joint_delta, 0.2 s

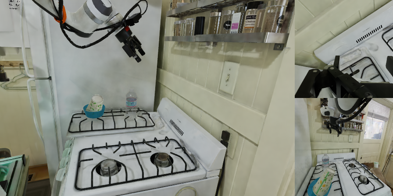R joints 3 -2 24 -112 -38 135 -87, 629 235 389, 63 -18 -75, -59 -74 -32, 77. Camera 260 -556 470, 44 84 -32, 89 -45 6

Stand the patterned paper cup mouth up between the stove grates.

R512494510482538468546499
